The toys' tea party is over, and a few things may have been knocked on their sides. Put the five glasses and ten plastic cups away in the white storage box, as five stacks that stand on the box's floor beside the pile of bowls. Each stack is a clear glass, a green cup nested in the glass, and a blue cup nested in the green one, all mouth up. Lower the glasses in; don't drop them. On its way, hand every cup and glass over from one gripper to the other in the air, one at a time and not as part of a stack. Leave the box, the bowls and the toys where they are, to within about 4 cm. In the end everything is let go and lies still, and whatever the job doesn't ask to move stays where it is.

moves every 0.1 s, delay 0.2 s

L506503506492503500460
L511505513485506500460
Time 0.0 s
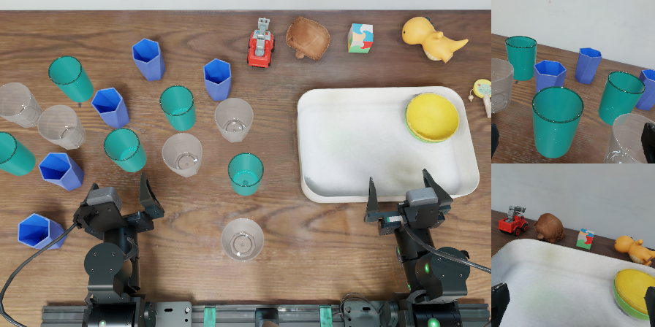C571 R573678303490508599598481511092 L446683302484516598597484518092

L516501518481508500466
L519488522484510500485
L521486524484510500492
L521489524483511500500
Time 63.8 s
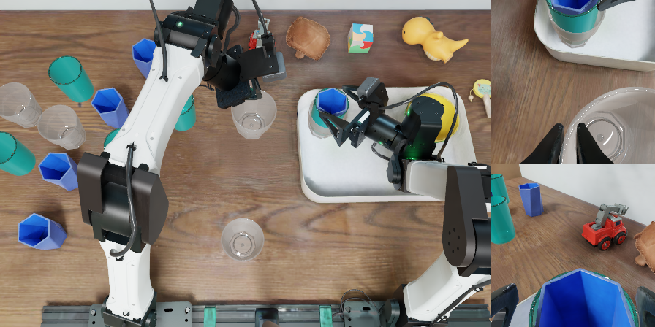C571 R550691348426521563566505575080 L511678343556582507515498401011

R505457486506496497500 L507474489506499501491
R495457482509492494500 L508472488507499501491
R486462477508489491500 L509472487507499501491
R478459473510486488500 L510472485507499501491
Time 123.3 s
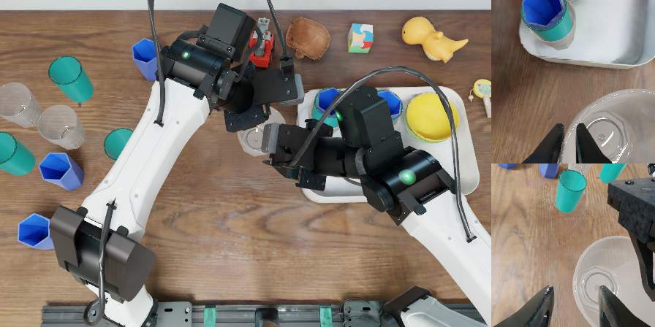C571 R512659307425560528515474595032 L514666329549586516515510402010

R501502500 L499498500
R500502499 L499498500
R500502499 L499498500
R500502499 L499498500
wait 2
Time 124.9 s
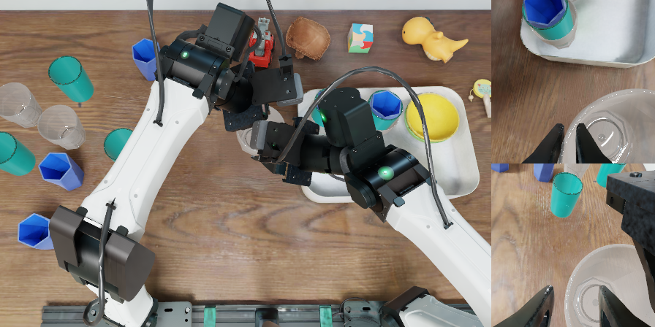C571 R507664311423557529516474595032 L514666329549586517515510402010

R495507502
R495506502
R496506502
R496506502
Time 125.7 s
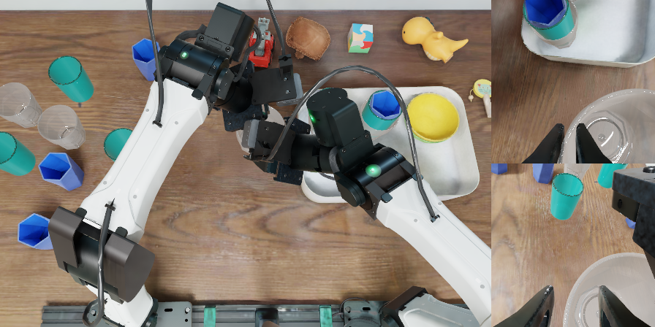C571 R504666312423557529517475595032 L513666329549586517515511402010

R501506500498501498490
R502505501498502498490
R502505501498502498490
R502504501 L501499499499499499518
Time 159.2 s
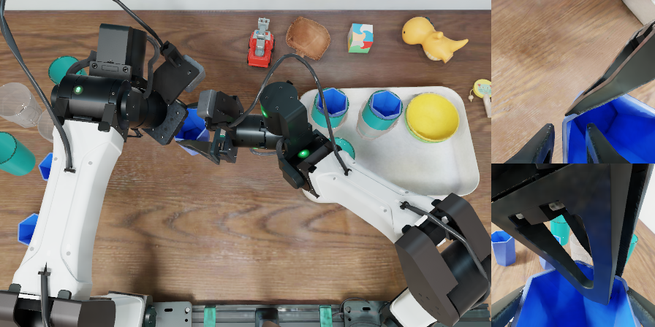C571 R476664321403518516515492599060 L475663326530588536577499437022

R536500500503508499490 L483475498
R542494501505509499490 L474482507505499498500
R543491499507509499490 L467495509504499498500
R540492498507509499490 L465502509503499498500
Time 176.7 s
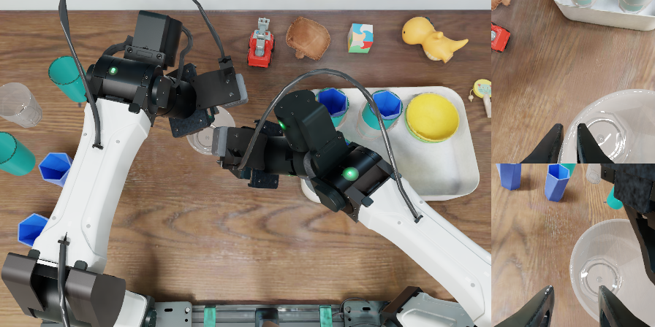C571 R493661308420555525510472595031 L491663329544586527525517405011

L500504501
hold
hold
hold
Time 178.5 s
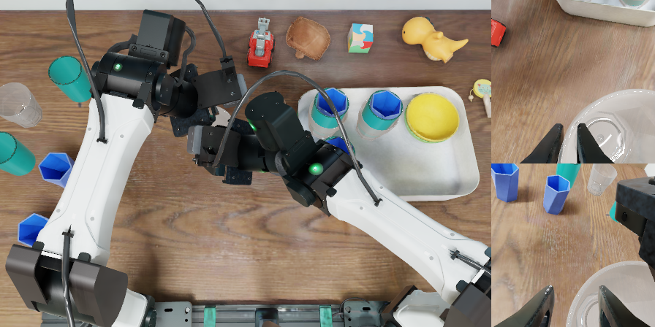C571 R482666310417551523509472596031 L491665329542587525526515405011

R502505499499500499469
R502505498498500499487
R502505498499500499487
R502505498499500499487
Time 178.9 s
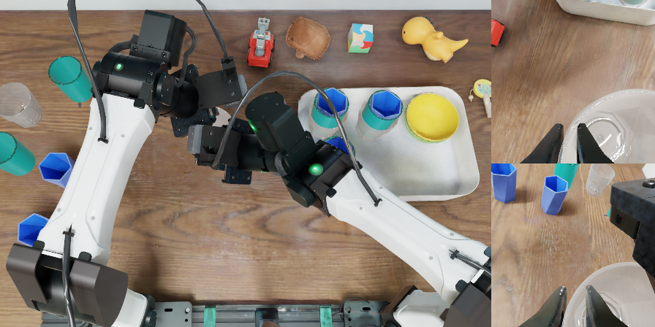C571 R482666311417551524510472595015 L491666329542587525526515405011

R502504498 L499499501501500499516
R502503498 L499498501501500499517
R501502499 L498498500501500499513
R497489503502499502490 L497499499
R496485504503499503490 L489487498500497500500
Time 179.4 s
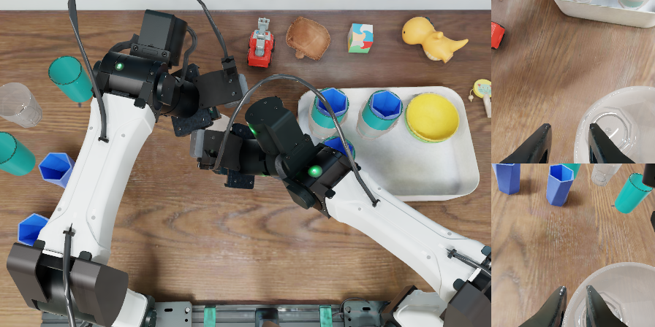C571 R484671309419555522509475596015 L491665329543587525525515404026

R496485504504499503490 L480475496500495500500
R496486503503499503490 L481478498500495500500
R512487506502504502490 L477490504500492500500
R527490508500509501490 L472501506499490501500
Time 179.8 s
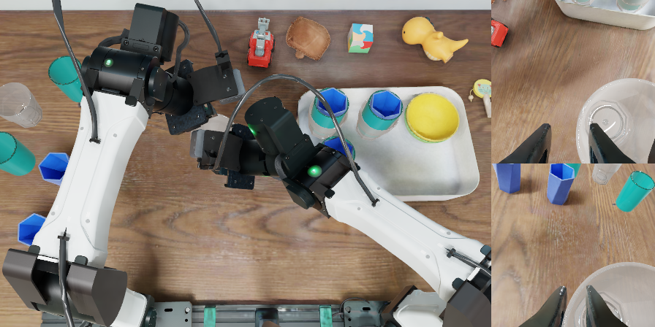C571 R483670309419554522510475596015 L489660329543586526528514405026

R537492506498512501490 L467505507498487501500
R548495506497516500490 L463509509497485500500
R552499505495518499490 L460514512496483500500
R548503504495516498490 L461517511496483500500
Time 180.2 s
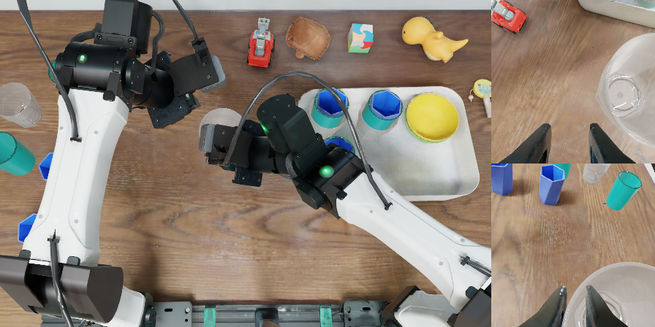C571 R489667311420553527516475596015 L481658332541586531538515408026

R548504504495517498490 L461522510494482500500
R549505504495517498490 L460526510492481500500
R547505503495516498490 L461527510492482500500
R547505504495517498490 L459531511491482500500
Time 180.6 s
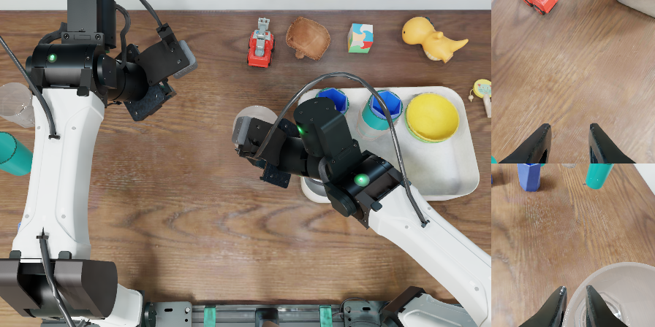C571 R503666313425555537530479593015 L470658337537584539553515417026

R548506503495517498490 L457534512491481500500
R546507502495516499490 L459533510491482500500
R547507502495516499490 L459533510490481500512
R548507502494517498490 L458532510490480500512
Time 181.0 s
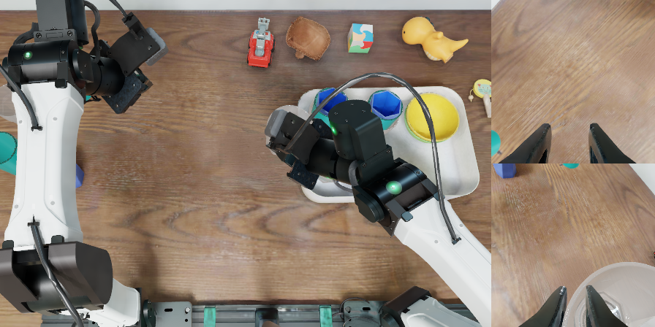C571 R516666314433558546544482588015 L458662342532584544568512427026

R545507501494516498490 L459530511491481500507
R545507501495516498490 L457527512493480501500
R547508501495516499490 L456523514494480501500
R545509500495515498490 L458520513495481501500
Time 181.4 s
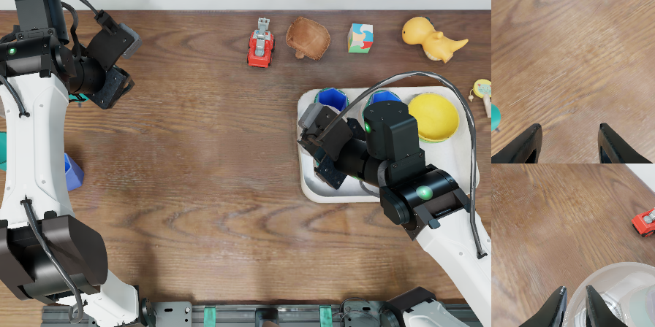C571 R530666316441561553558486581015 L447668346526586544580506440038

R545509499494515498490 L456521513494481500500
R545509498494515499490 L455522513494480500500
R543506499496514499490 L457522513494481501500
R541505499496514499490 L456523512494480501500
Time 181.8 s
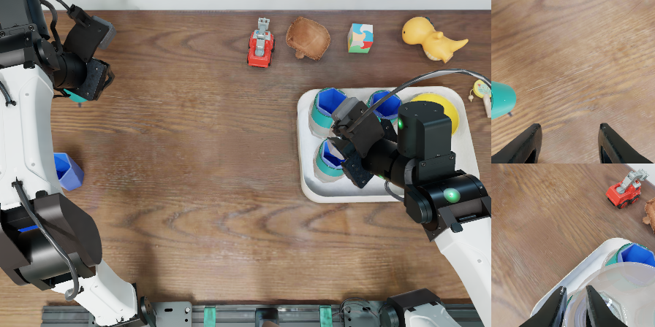C571 R544667317451565558570489571015 L435672352520587546590503456038

R541506498495513499490 L455523513494479500500
R538505499496512499490 L456522512494480500500
R532508500498510499490 L455523512494480500500
R526513500499508499490 L454524512493479500500
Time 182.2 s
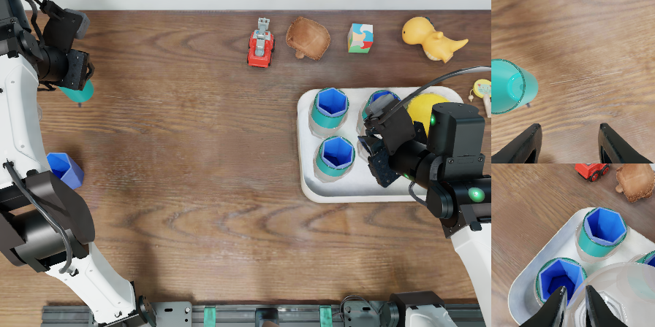C571 R558669318462569562581492559015 L424675357513588547596500473038

R522517498498506499490 L457524509493480500500
R515530496498504499490 L455526508493479500500
R509539495498502499490 L454526508492479500500
R506540493497501499490 L458524507493481500500
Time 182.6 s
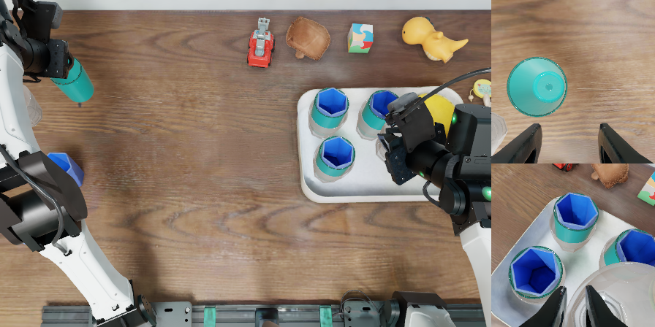C571 R566671320469569565586492550015 L412679363506588547600498491038

R505539492496501499490 L463528505493483500500
R504535493 L470528502493486501500
R504534493 L474527501494488501500
R504529492496500499490 L479524498494491501500
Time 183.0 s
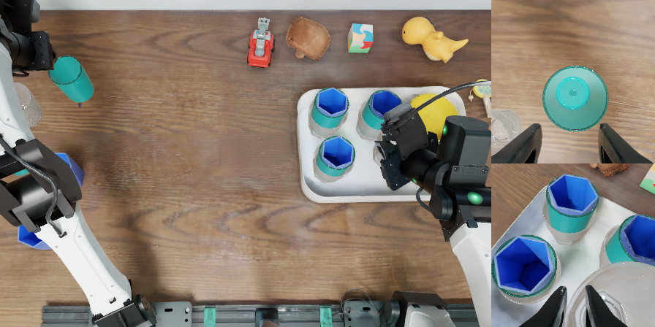C571 R567680320469569566587491549015 L401683368500589545600497508038

R504527493496500499490 L484523496494493501500
R504524494 L488523496494495501500
R503524493497500500490 L490524496495496502500
R503524493497500500490 L491524497495497502500
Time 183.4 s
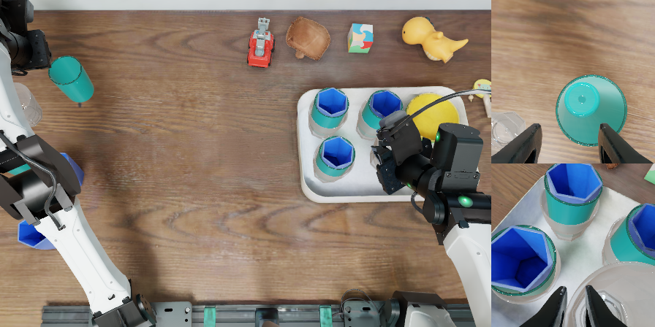C571 R567685320469569566586491550014 L398686370497590544599496514038

R503523493497500500490 L493526495494498501500
R503522492496500500490 L494528493493498501500
R502522492496500500490 L494530494493498501500
R502519493497500500490 L495530493492498500500
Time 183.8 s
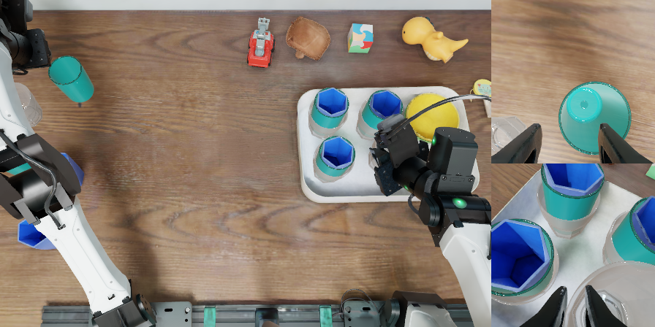C571 R567689320470569566587491549014 L397687371496589546599497515038

R502517493497500500490 L496528492492498500500
R502514492497500500490 L495527492492498501500
R502513492497500500490 L495524492493498501500
R502513493497500500490 L495523492493498501500
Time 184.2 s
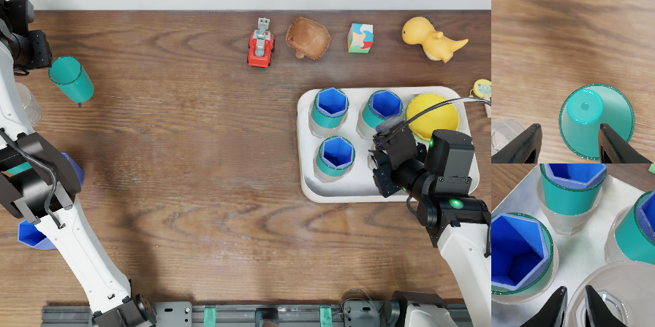C571 R567691320470569566587491549014 L397688372496589545599496515038

R502512493497500500490 L495523492493498501500
R501509494 L496521493494499501500
R501505497 L497516495495499500500
R500503498 L498508497
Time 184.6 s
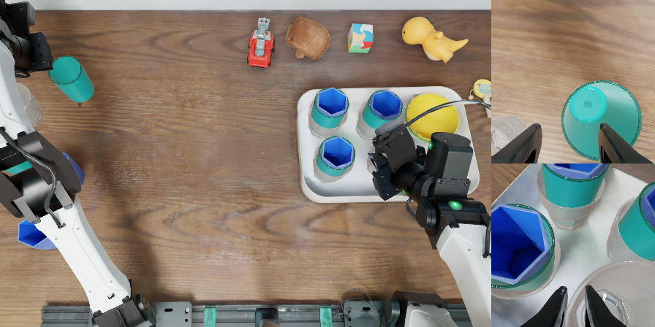C571 R568693318470570565587492549014 L396691371495590543599497516038

hold
L500496500
L500495500
L500495500
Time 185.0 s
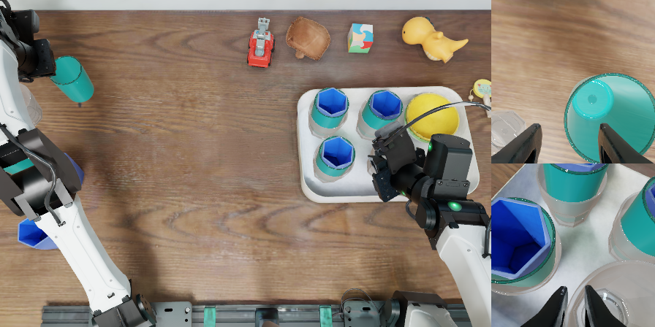C571 R568694318470570564587492549014 L396695370495592539599498517038

L499495501
L499495501
L499495502
L499495502
L499496501
L500498500
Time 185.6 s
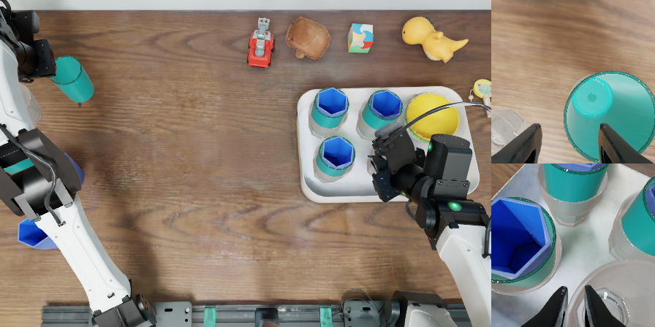C571 R568694318470571564587492549013 L396695369495592539599498517038

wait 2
R500501501498500499490 L500509500
R500501503496500499490 L500518501
R500514503497500499490 L501524500
R500520507 L502522500
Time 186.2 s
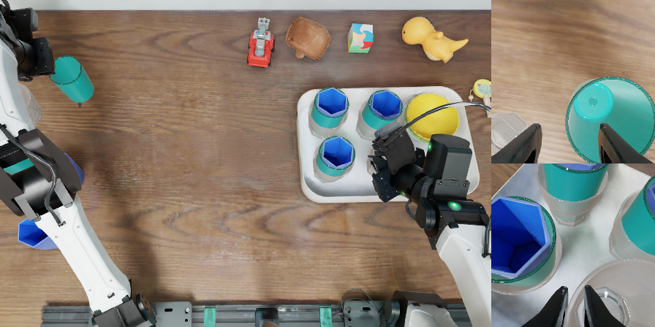C571 R568695317470572563587493550013 L395696371494591540599499517038

R500525505 L501518503
R500534497 L502520504
R501524496497501499490 L503520502
R501511498 L504520500497500499500
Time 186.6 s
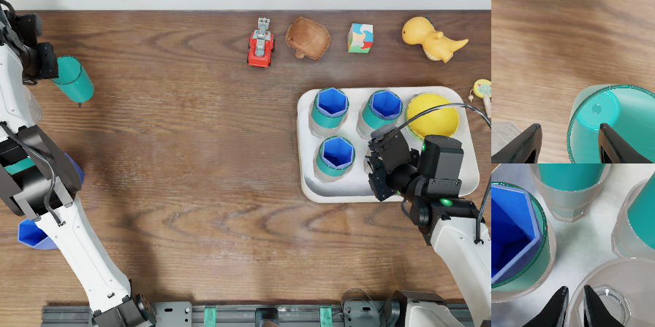C571 R568702319470571563587493550012 L395700372494591541599499517038

L504518498497500498500
L504516498497500499500
L504516498497500499500
L504516498497500499500
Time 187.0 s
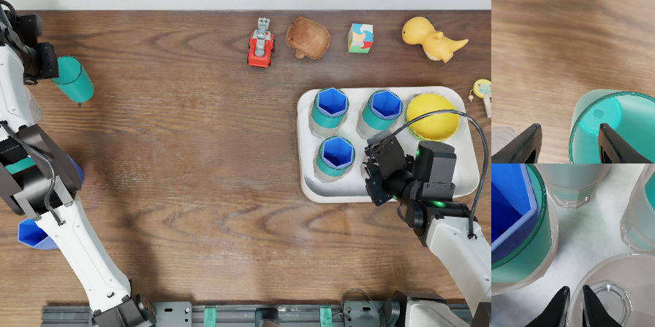C571 R568706318470573561587494550011 L394701372494591542599499517038

L504513498
L502509499
R500500500500500499515 L501504499499500500462
R499500500500499499515 L501501500500500500462
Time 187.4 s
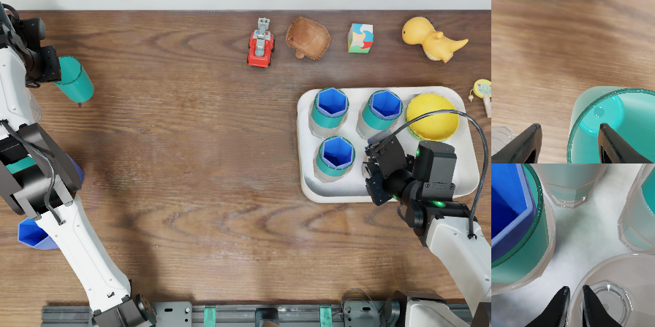C571 R569706318471573562587494549011 L395704372494592540599498517038

R499500500500499500512 L500500500500500500486
L500500500500500500495
R503488494 L501500500500500500495
R507474488500500500500 L500500500500500500495
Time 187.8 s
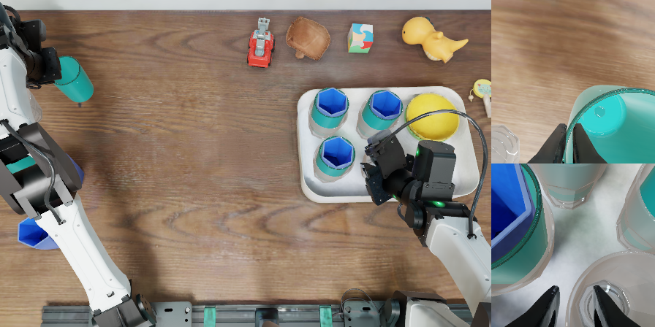C571 R569706318471573562587493549024 L395705372495592539598498517006

R507470492
R509454495505500500500 L500482500503500501495
R509447490 L499464500506500502495
R507455495505500501500 L498449500509500504495
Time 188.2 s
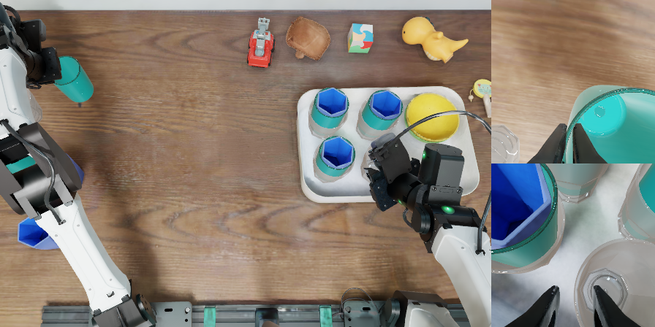C571 R569702314471575559587494550024 L395705372495592539598498517006

R504468504507500501500 L498436500511500505495
R502489502 L497427501513500506495
R502495500 L497435501512500505495
R502494501 L498441501511500504495
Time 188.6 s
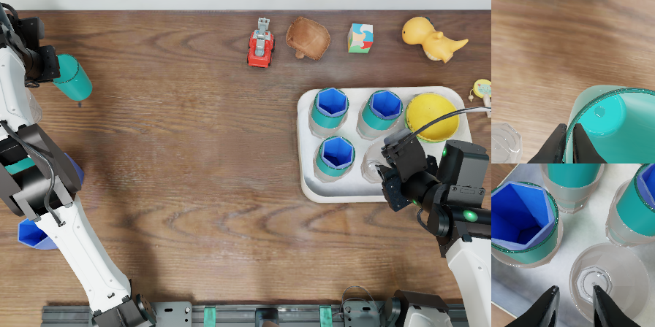C571 R571690312472573562587492549024 L395700371493591542598499517006

R502494501 L499446500510500504495
R501495501 L499446501510500504495
R500497501 L499443501511500504495
R500498500 L499443501511500504495
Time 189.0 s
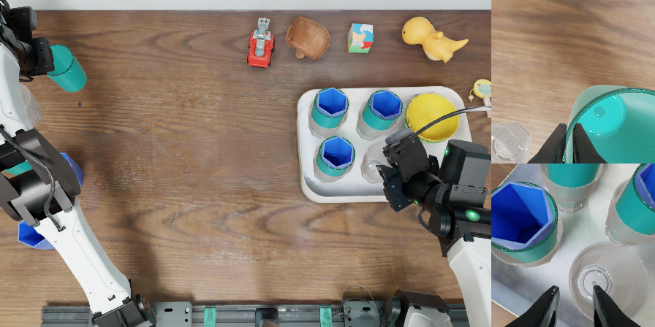C571 R571690312471573562587493549024 L395693372492589546598500517006

L499444501511500504495
L499445501511500504495
L499446501511500504495
L499446501511500504495
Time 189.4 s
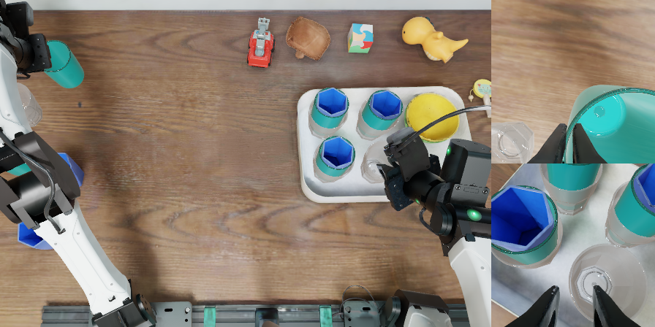C571 R571689312471573562587493549024 L395690372491587548598501517006

L499447501510500504495
L499450501510500504495
L499453501510500504495
L499455501509500503495
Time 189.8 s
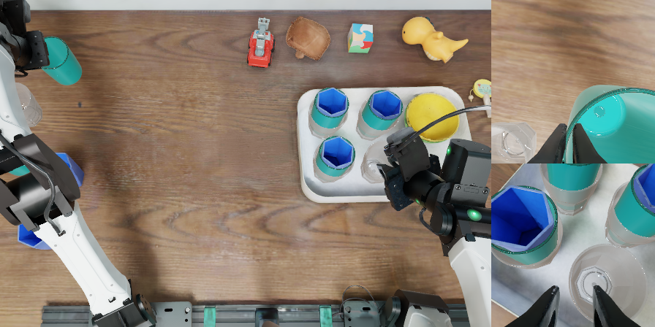C571 R571689312471573562587493549024 L395687372490586549598502517006

L499456500509500503495
L499458500508500503495
L499458500508500503495
L499460500508500503495
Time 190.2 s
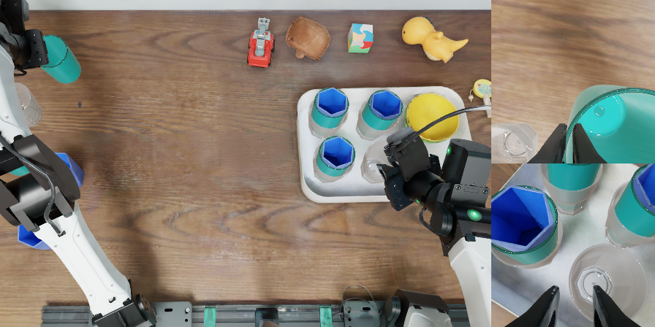C571 R571689312471573562587493549024 L395685372489586550598502518006

L499470500506500502495
L499486500
hold
L499510499
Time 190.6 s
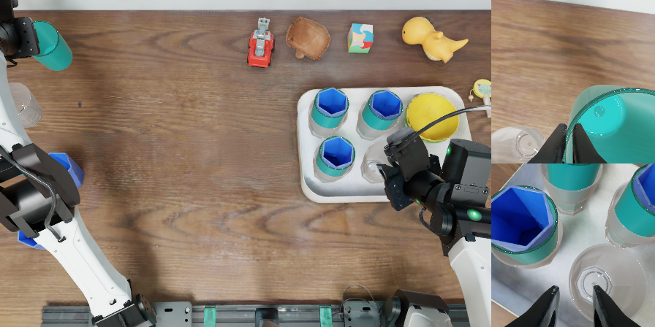C571 R571689312471573562587493549024 L394674373486581557598504518006

L499509500
L499509500
L500509500
L500509500
L500509500
L500509500
L500508500
L500508500
R487495500502497501500 L514507494498504499495
R473490501503494503500 L527505487497507498495
R462487501505492504500 L539496482498511498495
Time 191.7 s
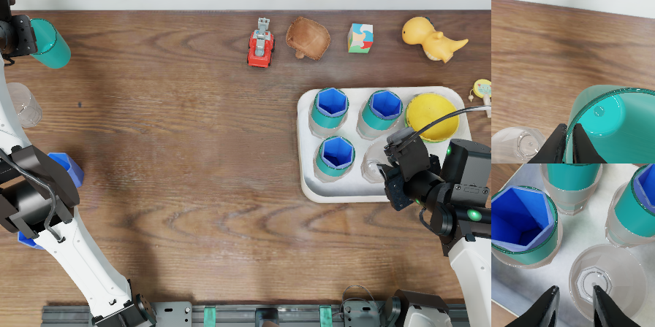C571 R571689312471573562587493549024 L394674372487581557598503518006

R470489502504495504500 L533473488504510501495
R471489502503496504500 L538459490507512503495
R468489502503496505500 L542462487506513503495
R461485502504495506500 L546471482504514501495
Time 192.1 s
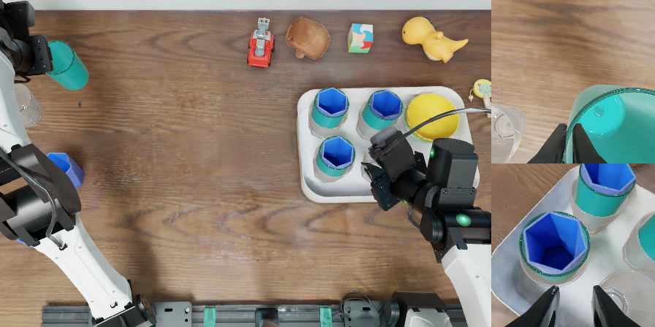C571 R562685312463569562582492557024 L401681366495586550599499513006

R473488502503498505500 L535477488503512501495
R473488502503498505500 L535478487503512501495
R469487503504497505500 L538480483503513501495
R461484502504495505500 L547479478502514501495
